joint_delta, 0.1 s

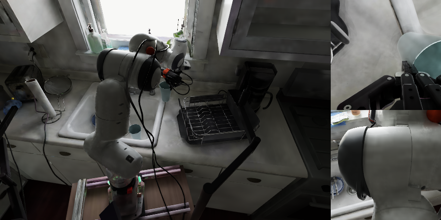R joints -42 17 7 -108 7 125 4, 522 -336 346, 7 11 -99, 66 74 13, 3. Camera -383 -137 1094, 69 -12 -72, -17 -98 0

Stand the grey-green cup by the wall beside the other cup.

R520434507401503550551497
